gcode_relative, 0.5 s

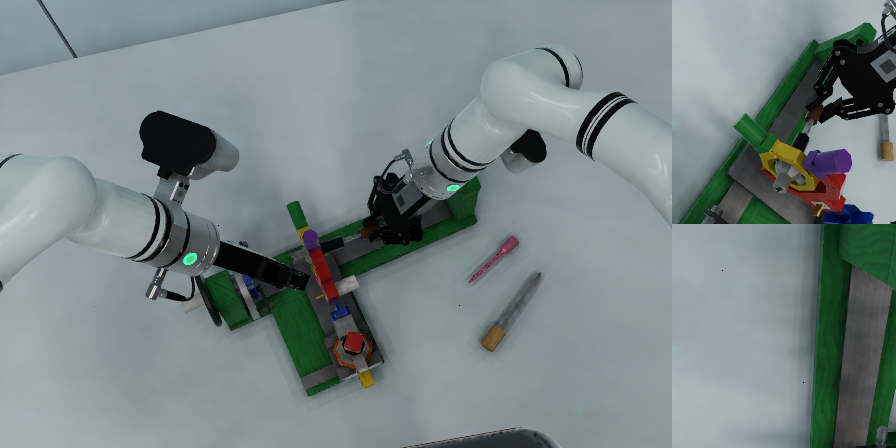R 362 -70 81, -5 44 -90, -99 -13 -1, 13. L 310 49 184, -17 -53 -83, -61 -61 51, 25. Camera 112 49 1063, 26 -7 -96, -26 -97 0

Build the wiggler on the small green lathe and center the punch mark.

T1 G91 G1 X0.0 Y0.0 Z0.0 A0.0 B0.0 C0.0 S0.0
T2 G91 G1 X7.2 Y61.8 Z0.5 A5.9 B-7.7 C16.1 S30.7
